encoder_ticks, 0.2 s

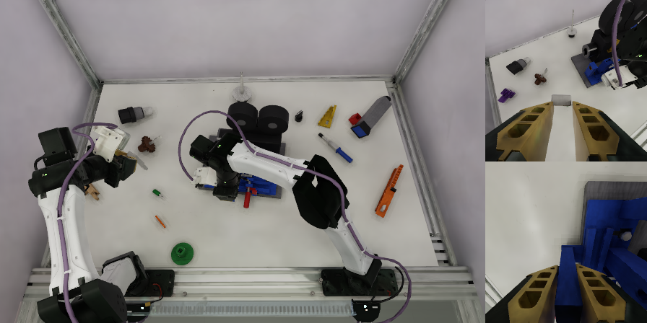R joints 55 127 107 -68 0 -27, 250 57 66, 2 3 -100, 99 -14 1, 18. L joints 21 59 62 -59 37 42, 263 303 245, 63 -38 -67, -52 -85 0, 25. Camera -159 -4 966, 49 2 -87, 0 -100 -2
2673,3489,3269,1272,2050,1741,18,2291,2718,2754,1378,2466,2524,25

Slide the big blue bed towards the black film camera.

2650,3493,3286,1278,2065,1714,0,2291,2718,2754,1379,2466,2524,0
